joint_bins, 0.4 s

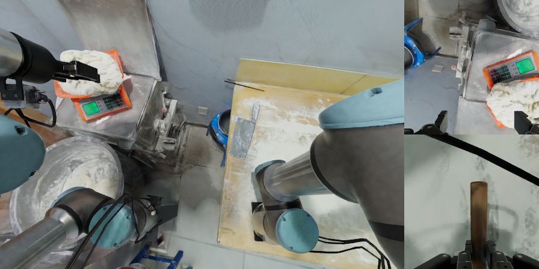R joints 10 -94 132 -127 -90 30, 197 -616 91, 0 0 -100, 94 -33 0, 22. L joints 73 -127 112 -103 -81 -15, 371 334 428, 48 1 -88, 0 100 2, 88. Camera 72 -2 767, 38 2 -92, 2 -100 -2

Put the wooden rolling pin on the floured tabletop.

111 134 135 115 128 120 0 128 128 128 128 128 128 255
